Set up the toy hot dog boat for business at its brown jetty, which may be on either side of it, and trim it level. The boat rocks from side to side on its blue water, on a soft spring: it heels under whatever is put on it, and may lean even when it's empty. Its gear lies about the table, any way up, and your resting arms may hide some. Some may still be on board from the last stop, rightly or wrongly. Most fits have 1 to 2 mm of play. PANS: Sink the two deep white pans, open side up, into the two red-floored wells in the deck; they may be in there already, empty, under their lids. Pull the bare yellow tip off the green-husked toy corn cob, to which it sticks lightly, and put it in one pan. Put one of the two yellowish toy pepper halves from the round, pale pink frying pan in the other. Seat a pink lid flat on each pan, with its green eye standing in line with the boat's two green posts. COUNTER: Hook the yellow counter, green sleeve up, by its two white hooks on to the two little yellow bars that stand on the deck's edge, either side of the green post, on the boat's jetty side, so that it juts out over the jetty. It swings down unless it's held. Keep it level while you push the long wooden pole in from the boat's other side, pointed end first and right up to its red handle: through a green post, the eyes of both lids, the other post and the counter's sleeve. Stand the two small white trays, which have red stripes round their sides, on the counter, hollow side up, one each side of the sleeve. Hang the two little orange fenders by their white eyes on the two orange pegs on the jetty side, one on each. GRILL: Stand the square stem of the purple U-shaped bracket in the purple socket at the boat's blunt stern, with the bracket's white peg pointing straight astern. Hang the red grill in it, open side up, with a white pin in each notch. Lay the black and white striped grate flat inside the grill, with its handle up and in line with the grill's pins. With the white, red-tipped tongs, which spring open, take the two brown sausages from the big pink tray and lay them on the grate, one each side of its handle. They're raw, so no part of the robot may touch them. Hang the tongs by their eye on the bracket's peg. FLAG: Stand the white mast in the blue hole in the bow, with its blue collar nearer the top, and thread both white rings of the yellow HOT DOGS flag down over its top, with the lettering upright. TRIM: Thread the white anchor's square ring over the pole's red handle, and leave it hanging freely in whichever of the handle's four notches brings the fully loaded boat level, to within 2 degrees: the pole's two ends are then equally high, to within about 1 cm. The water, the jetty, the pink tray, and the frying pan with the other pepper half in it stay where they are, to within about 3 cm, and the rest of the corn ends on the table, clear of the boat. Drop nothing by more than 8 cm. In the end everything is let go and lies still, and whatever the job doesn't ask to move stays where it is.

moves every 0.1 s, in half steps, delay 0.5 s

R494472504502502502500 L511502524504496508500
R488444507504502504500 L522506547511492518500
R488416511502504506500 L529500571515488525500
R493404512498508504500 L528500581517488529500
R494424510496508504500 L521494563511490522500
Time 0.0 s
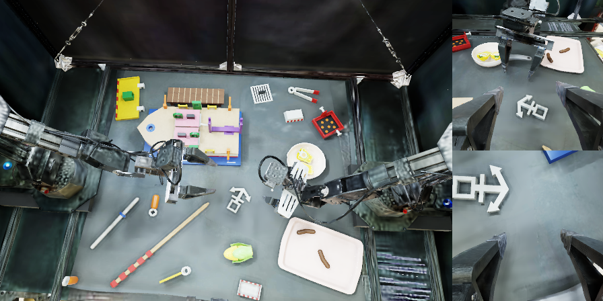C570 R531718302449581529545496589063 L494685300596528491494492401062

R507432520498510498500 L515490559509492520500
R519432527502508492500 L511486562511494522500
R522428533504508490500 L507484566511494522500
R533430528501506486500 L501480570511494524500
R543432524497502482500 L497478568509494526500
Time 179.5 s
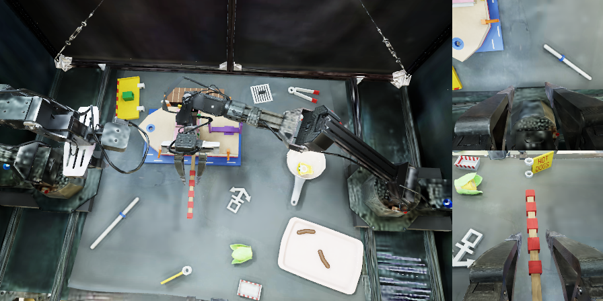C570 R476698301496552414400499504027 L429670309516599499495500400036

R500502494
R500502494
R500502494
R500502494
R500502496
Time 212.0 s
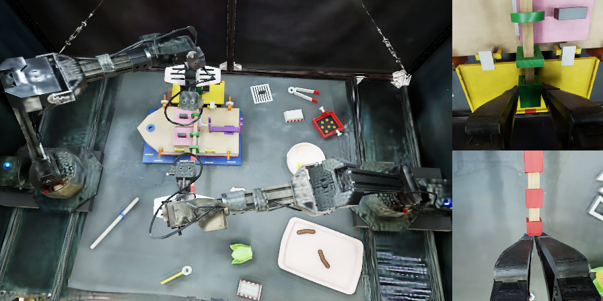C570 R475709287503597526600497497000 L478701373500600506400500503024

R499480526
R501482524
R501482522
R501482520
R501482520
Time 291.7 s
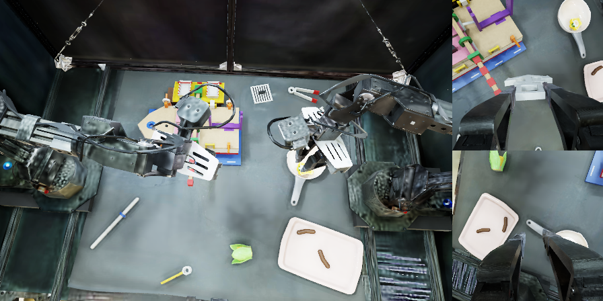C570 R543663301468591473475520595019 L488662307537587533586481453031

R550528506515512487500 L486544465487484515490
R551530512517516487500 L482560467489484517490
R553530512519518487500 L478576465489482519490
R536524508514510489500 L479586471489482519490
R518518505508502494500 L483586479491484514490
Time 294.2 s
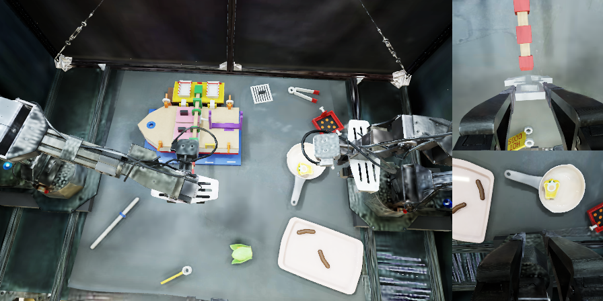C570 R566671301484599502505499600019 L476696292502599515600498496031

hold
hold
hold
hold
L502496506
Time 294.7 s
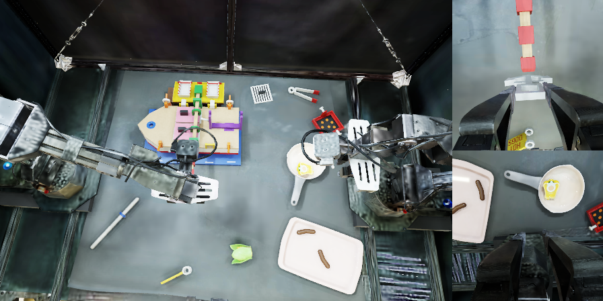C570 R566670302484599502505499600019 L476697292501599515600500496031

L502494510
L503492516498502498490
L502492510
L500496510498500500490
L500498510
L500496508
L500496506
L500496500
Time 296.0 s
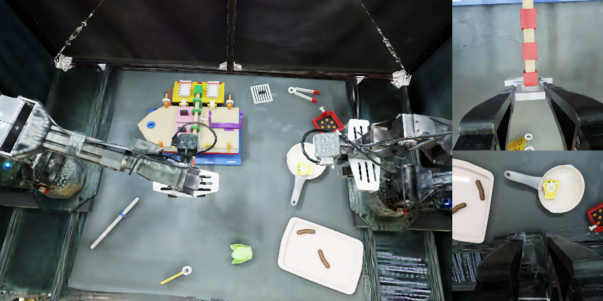C570 R566670302484599502505499600019 L475698296499599514600501499031

L502494500
L502496500
hold
hold
L504494494512500499490
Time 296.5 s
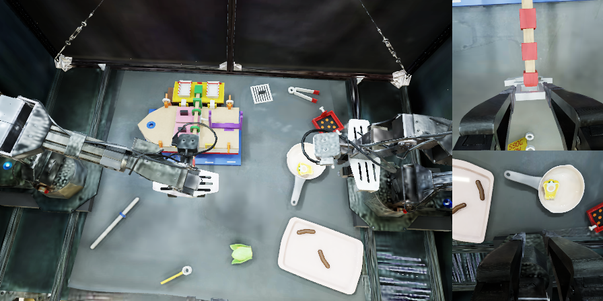C570 R566670302484599502505499600019 L475698296499599514600501498031

L506492490522502499490
L505490488530504499490
L503492488536504500490
L504492496540502502490
L504492498542502502490
L504494502536502502490
L504498502530502501490
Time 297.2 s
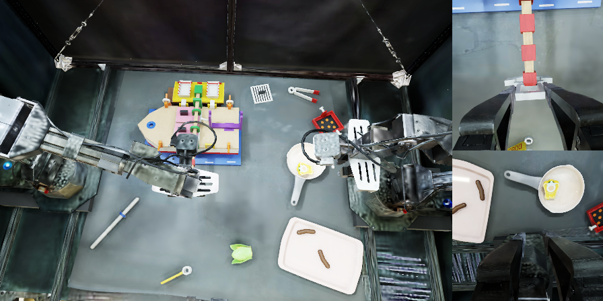C570 R566670302484599502505499600019 L476696296500598522600500498031

L504500508518500501490
L501504512510498502490
L501504514
L501506514
L501506512
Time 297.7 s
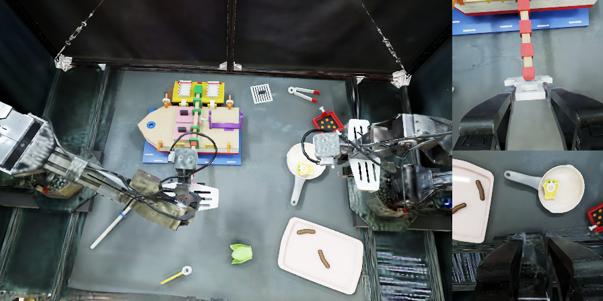C570 R566670302484599502505499600019 L476693296500589546600501496031

L499508512
L498506508
L498506508
L498506506
L498506506
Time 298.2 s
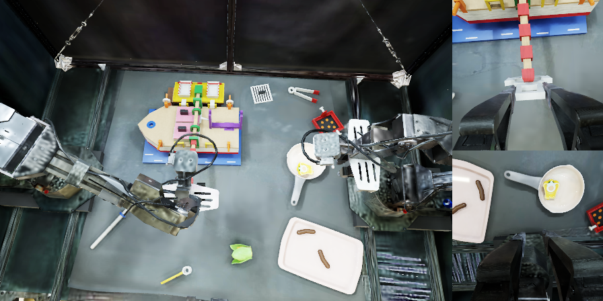C570 R566670302484599502505499600019 L476693297500586551600502496031

L500506506
L500504504
L498504504
L498504502
hold
hold
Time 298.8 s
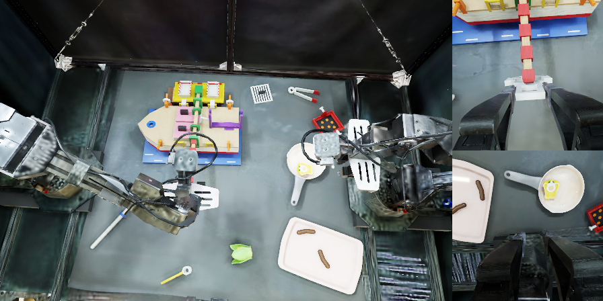C570 R566670302484599502505499600019 L476693298500586551600502496031

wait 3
L502488500494500500490
L504476500488500499490
L504480504490500498490
L502484508494500498490
L502488506
L504486504
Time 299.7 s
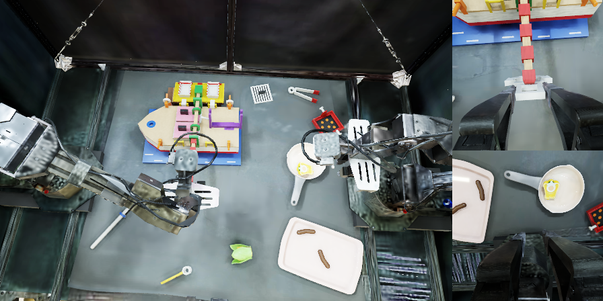C570 R566670302484599502505499600019 L476694299499586552600502497031

L502486502
L504486504
L504486504
L502486502
L502486502
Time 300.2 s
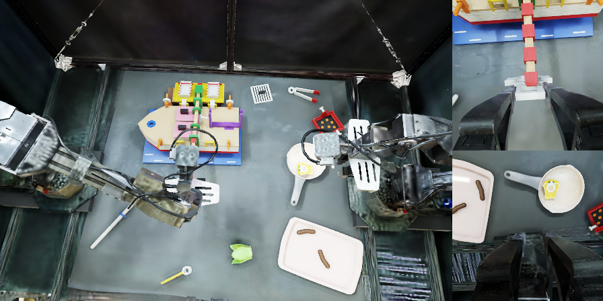C570 R566670302484599502505499600019 L475694300497587549600504498031

L502488502
L502488502
L502492502
L502496502
L502496502
L502496502
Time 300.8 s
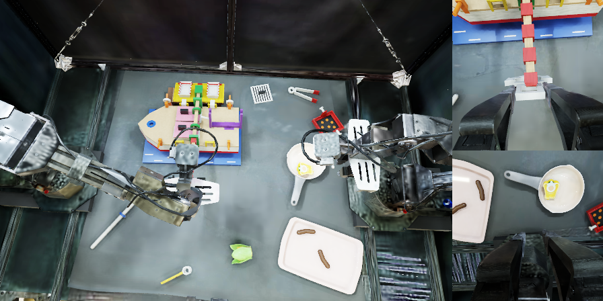C570 R566670302484599502505499600019 L475693300498588548600504498031

L502494504
L502492506498500498490
L502490510
L503488512496500498490
L503496518
L503502518
L501506522
L500500500500500500490
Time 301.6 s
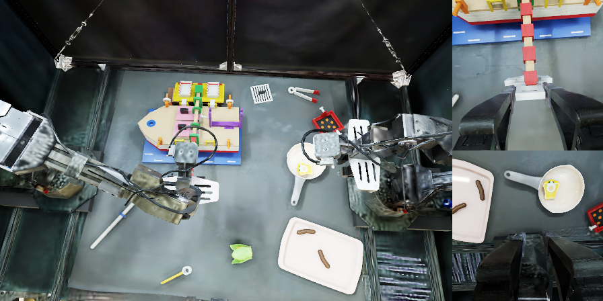C570 R566670302484599502505499600019 L475691300499588547600503497031

L500500500
hold
hold
L502494498498498500490
L504486494496496500490
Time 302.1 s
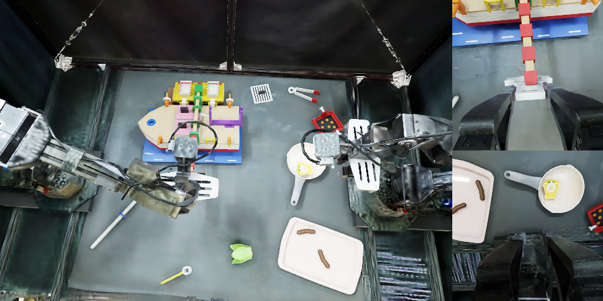C570 R566670302484599502505499600019 L476690301501589545600501495031

L504484494494496502490
L502488494494498502490
L500494502
L502500506
L502504506
L502504504
L504504506
L502506506
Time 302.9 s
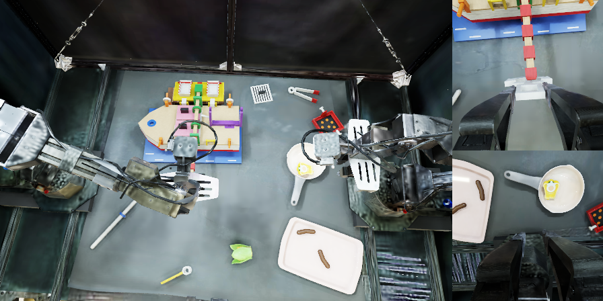C570 R566670302484599502505499600019 L476687300500591542600502496031

L502506504
L502506504
L502506504
L500512508
L500518510504498504490
L499522512504498504490
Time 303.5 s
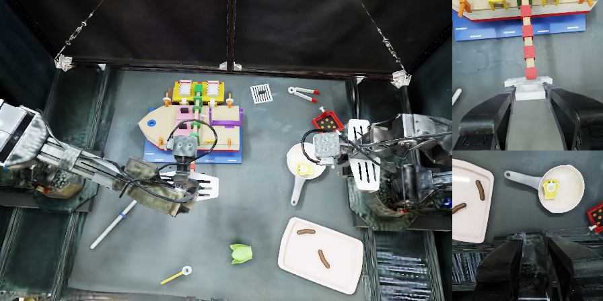C570 R566670302484599502505499600019 L476687300500591542600502497031

L497526514506498506490
L497528518508498506490
L495526518508498506490
L497522520508498504490
L501520520506498502490
L499518518506496502490
L497516516506496504490
L497518514504496504490
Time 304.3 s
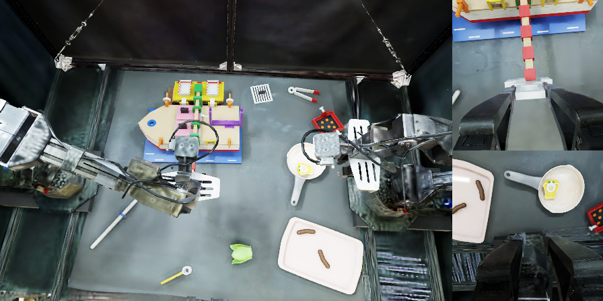C570 R566670302484599502505499600019 L476688300500590543600502496031

L497516514504498504490
L497516514504498504490
L497516514504498504490
L497516514504496504490
L495516514504496504490
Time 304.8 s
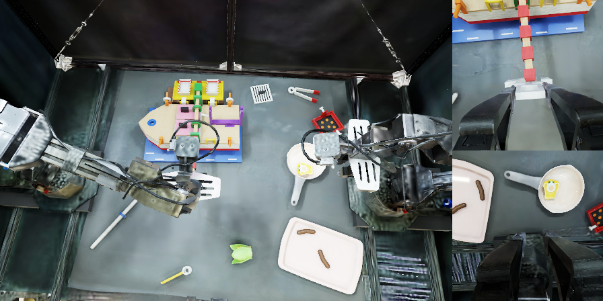C570 R566670302484599502505499600019 L477688301500590544600501496031

L497516514504498504490
L497516514504496504490
L495514516504496504490
L495516514504496504490
L497512516504496504490
L497510518
L495512526504496504490
L495514530
L497512532
L496512534
L496514536
L494514536
L494512536
L494512538
L500500500500500500490
L500500500
L498500500
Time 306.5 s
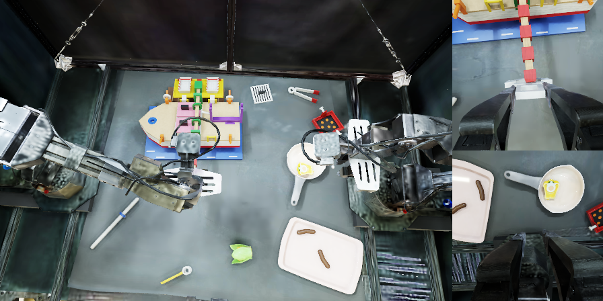C570 R566670302484599502505499600019 L477689303500590544600501497031

L498502498
L498502498
L504496496498498500490
L508488496
L508486494496496500490
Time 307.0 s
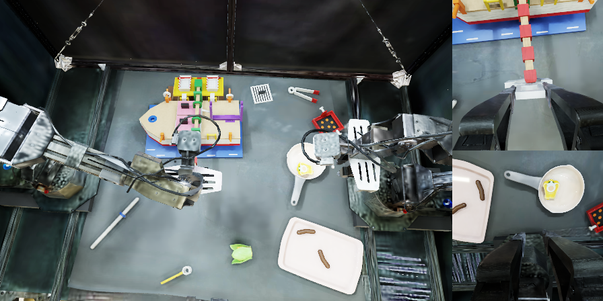C570 R566670302484599502505499600019 L478690305500590544600502496031

L508488494496496502490
L506492494494496502490
L506492492494496502490
L504494490496496504490
L502496490496496506490
L500502490496498504490
L500506490
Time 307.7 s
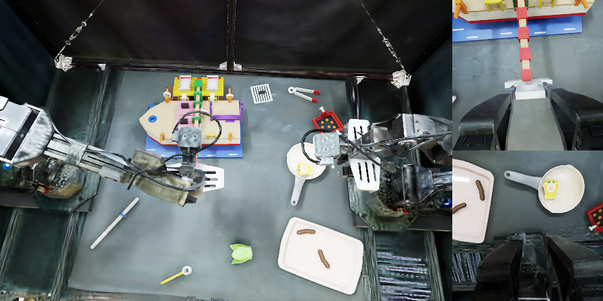C570 R566670302484599502505499600019 L479686304500591542600501499031

L499508488
L500508490
L500508490
L500508490
L500506490
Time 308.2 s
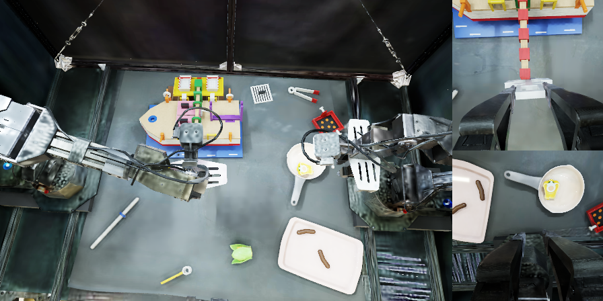C570 R566670302484599502505499600019 L479684304497592540600502503031

L500506490
L500502492
L500500492
L500500492
L500502494
L500500496
L500502496
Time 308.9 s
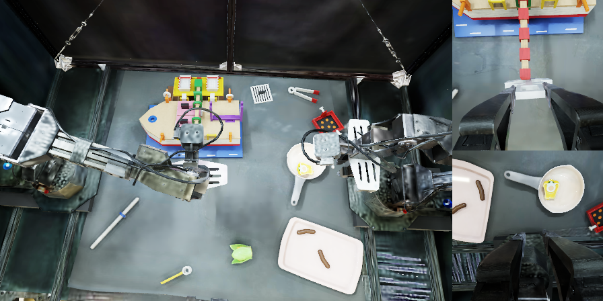C570 R566670302484599502505499600019 L480684304496592539600503503031

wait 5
L496504502502500502490
L494510506504500502490
L492514510506500502490
L494512510506498502490
L499508512
L503510514506498500490
L501508512
L498506510
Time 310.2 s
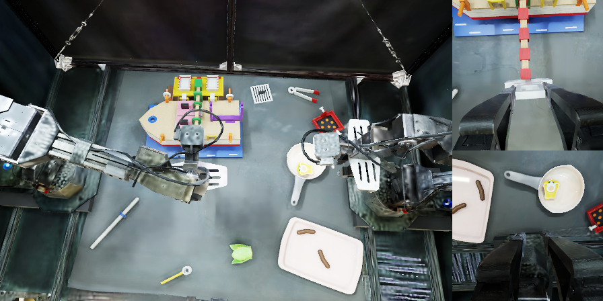C570 R566670302484599502505499600019 L479685304496592540600503502031

L498504508
L498504508
L498504508
L498502508
L498502508
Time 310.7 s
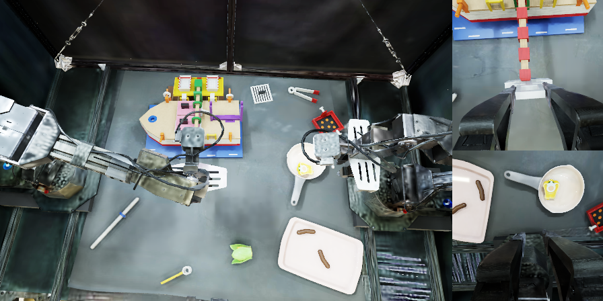C570 R566670302484599502505499600019 L479687304497591542600503501031

L500500506
L498500506
L500500506
L500500506
L500500506
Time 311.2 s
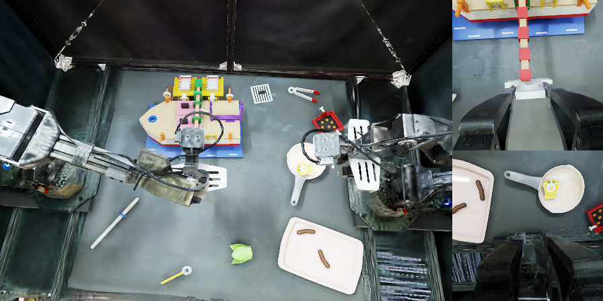C570 R566670302484599502505499600019 L479687304497590543600503502031

L500498506
L500496506500500500490
L501498512
L499500518
L499500520
L499498526
L499498530
L500496536
L500500500500500500490
L500500500
L500500502
L500500498
L500500498
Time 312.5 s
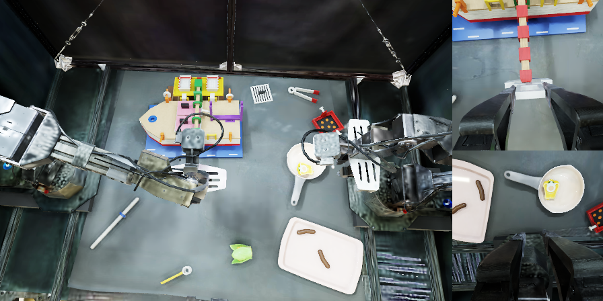C570 R566670302484599502505499600019 L479689304497590543600504500031

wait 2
L502490490500502498490
L503484482
L501484486502500498490
L498488490502500500490
L500490490
L502492492
L504492492
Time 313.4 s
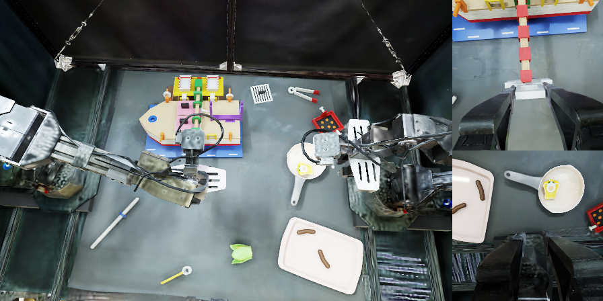C570 R566670302484599502505499600019 L479689304496590543600504500031

L504492490
L504492492
L504492490
L504494490
L504496492
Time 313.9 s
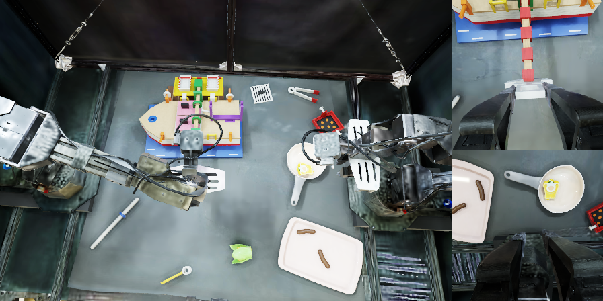C570 R566670302484599502505499600019 L478688304495589545600505501031

L502498492
L502500494
L502500494
L500500496
L500500496
hold
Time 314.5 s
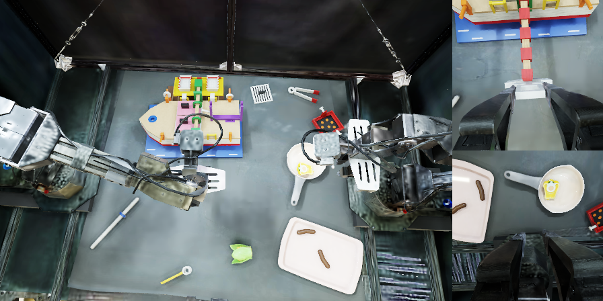C570 R566670302484599502505499600019 L478687304496589545600504501031

hold
hold
hold
L498504506
L496508508
L495512514
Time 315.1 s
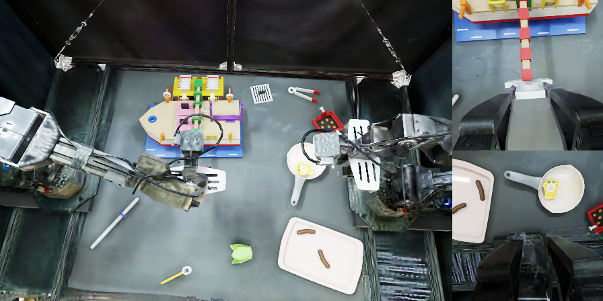C570 R566670302484599502505499600019 L479687304496589545600504501031

L491510516502498504490
L491508518
L495506516502498502490
L499506516502500500490
L499504514
L497502516
L495502514
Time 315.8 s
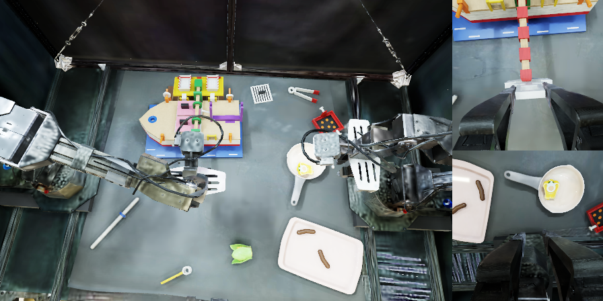C570 R566670302484599502505499600019 L479688304497590544600504500031

L497500514
L495500514
L497500512
L497498512
L498498508
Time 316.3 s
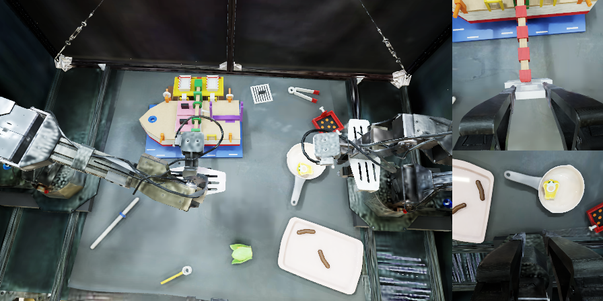C570 R566670302484599502505499600019 L479689304497590544600503499031

L498496508
L498498508
L500498508
L500496506
L500494506
L499496512
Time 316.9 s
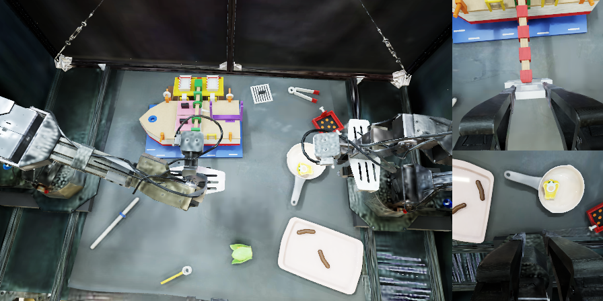C570 R566670302484599502505499600019 L478689304497589545600504499031

L499498518
L499500522
L499500528
L500502534
L500500500500500500490
L500500500
L500500500
L500500498
hold
L500500492504500502490
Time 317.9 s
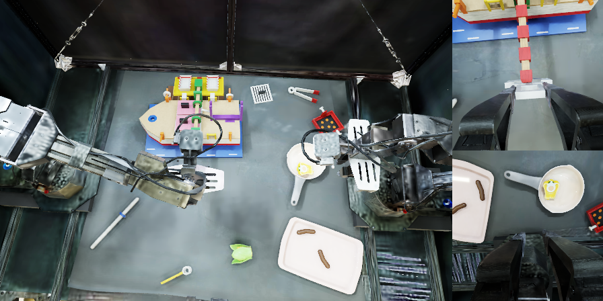C570 R566670302484599502505499600019 L478689305498590544600503498031

L499500488506498502490
L499502486506500502490
L503502488
L505504488
L505506488
L505504486
L505504488
L505504488
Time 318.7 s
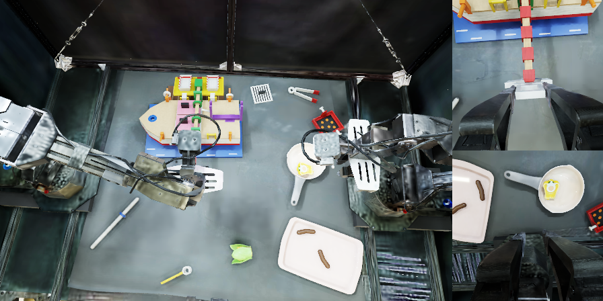C570 R566670302484599502505499600019 L477689305497589545600503500031

L503504488
L501502488
L502502490
L502502492
L500500496
hold
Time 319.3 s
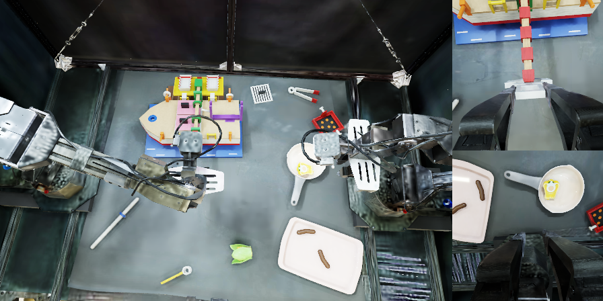C570 R566670302484599502505499600019 L478689305497588547600504500031

hold
hold
L498504502
L496510504502500502490
L492516506
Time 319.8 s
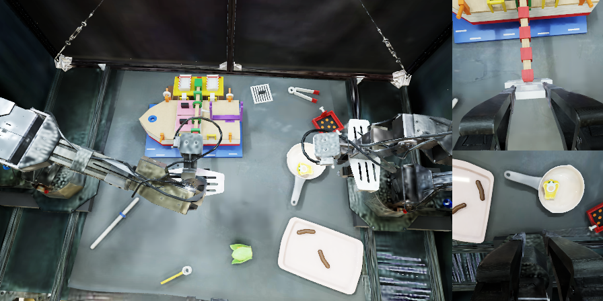C570 R566670302484599502505499600019 L478689304497588547600504499031

L490516508
L494514510
L499512512506500502490
L499508512
L496508508
L494508508
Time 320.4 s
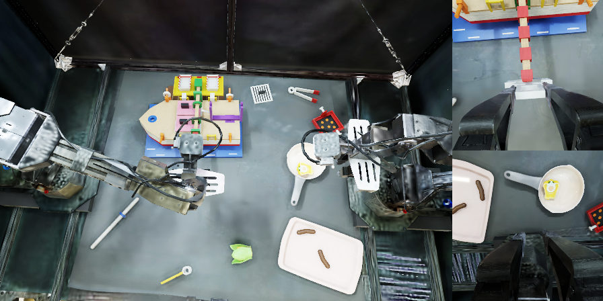C570 R566670302484599502505499600019 L478690304498589546600503499031

L494506508
L494506508
L494506506
L494506504
L496504504
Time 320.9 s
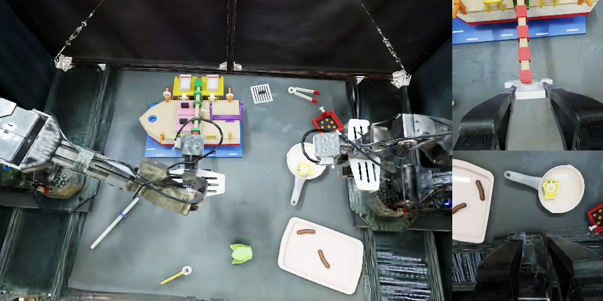C570 R566670302484599502505499600019 L479691304498588548600503499031

hold
hold
hold
hold
L500496504
L502492506498500498490
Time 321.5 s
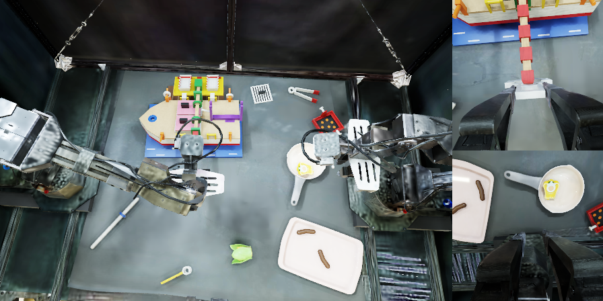C570 R566670302484599502505499600019 L478692305497587549600504498031

L501494512
L501494518
L501496520
L500500500500500500490
L500500500
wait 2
L502488494498500498490
L505478484498500494490
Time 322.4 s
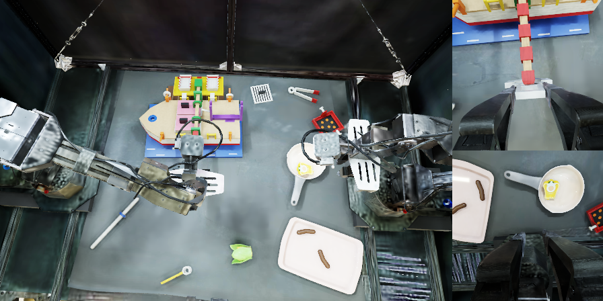C570 R566670302484599502505499600019 L478693305497588548600504498031

L501478486498498496490
L500482490500498498490
L500486492
L504488492
L506488492
L506488492
L506488492
L504490492
